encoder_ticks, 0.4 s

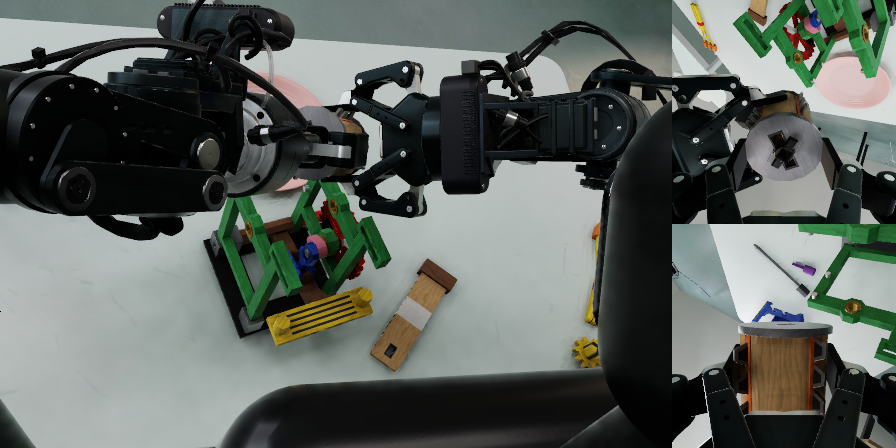R joints 107 -37 -16 107 -115 19 10, 378 -12 276, 36 64 -67, -86 -4 -50, 63. L joints -128 38 35 -120 14 2 13, 355 19 312, 45 -59 -67, 38 81 -45, 67. Camera 3 203 857, 42 -30 -85, -15 -95 27
3262,1627,1870,3271,736,2259,2160,63,593,2479,2449,683,2209,2075,2196,67

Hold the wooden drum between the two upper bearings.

3262,1627,1869,3271,736,2260,2159,45,610,2486,2432,683,2130,2094,2204,51
